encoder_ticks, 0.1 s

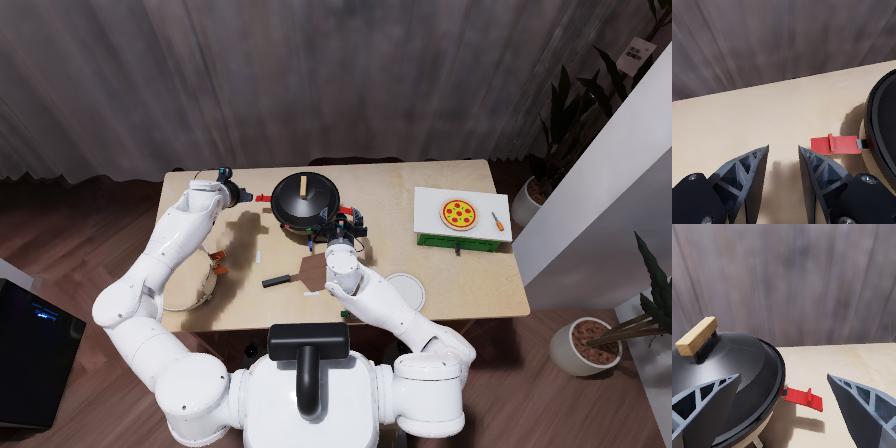R joints -68 -66 42 -111 52 24 -61, 530 -64 194, 94 1 -33, 0 -100 -4, 74. L joints 26 -43 -23 -76 -87 47 19, 634 248 161, 63 -13 -77, -21 -98 0, 23. Camera -100 -43 1224, 50 -1 -87, -3 -100 -1
1275,1298,2522,780,2637,2325,1355,74,2346,1564,1787,1184,1058,2585,2266,23

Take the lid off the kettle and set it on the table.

1381,1144,2522,886,2676,2416,1280,42,2346,1564,1787,1184,1058,2585,2266,24
